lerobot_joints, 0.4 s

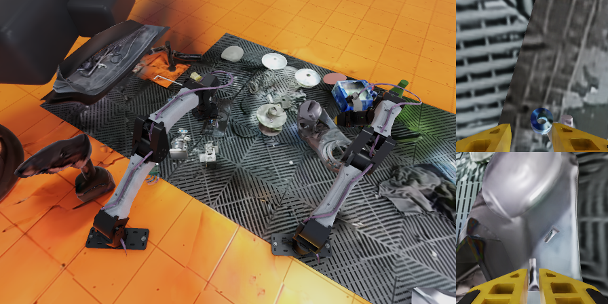R joints -34 152 146 -77 -43 -46, 499 -514 74, 46 51 -73, 35 -85 -38, 7. L joints -29 153 146 -65 -5 -37, 516 42 38, 32 -8 -94, 13 -98 13, 29. Camera -173 -49 848, 54 0 -84, 3 -100 2
{"right_j1.pos": -34.5, "right_j2.pos": 152.3, "right_j3.pos": 145.8, "right_j4.pos": -76.8, "right_j5.pos": -42.9, "right_j6.pos": -46.3, "right_grip.pos": 8, "left_j1.pos": -28.7, "left_j2.pos": 152.8, "left_j3.pos": 146.2, "left_j4.pos": -64.6, "left_j5.pos": -4.7, "left_j6.pos": -36.9, "left_grip.pos": 31}

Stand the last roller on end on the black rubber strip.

{"right_j1.pos": -33.6, "right_j2.pos": 151.0, "right_j3.pos": 138.5, "right_j4.pos": -68.7, "right_j5.pos": -42.4, "right_j6.pos": -45.6, "right_grip.pos": 0, "left_j1.pos": -28.2, "left_j2.pos": 151.4, "left_j3.pos": 140.3, "left_j4.pos": -57.8, "left_j5.pos": -1.8, "left_j6.pos": -37.3, "left_grip.pos": 30}
